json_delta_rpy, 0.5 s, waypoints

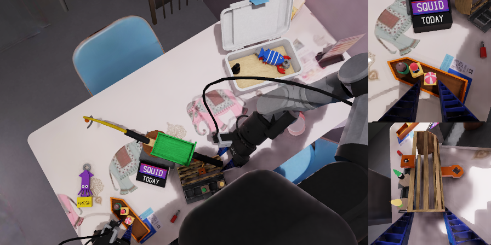R 181 -147 30, -11 76 -64, 86 -25 -44, 52. L 191 225 44, 33 -59 -73, -85 -52 4, 33. Camera 174 7 1014, 20 -13 -97, -55 -83 0

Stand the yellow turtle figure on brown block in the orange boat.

{"right": {"position": {"x": 0.1, "y": 0.1, "z": 0.1}, "grip": 0.39}, "left": {"position": {"x": -28.9, "y": -38.1, "z": 53.0}, "rotation": {"roll": -3.1, "pitch": -6.6, "yaw": -5.7}, "grip": 0.33}}
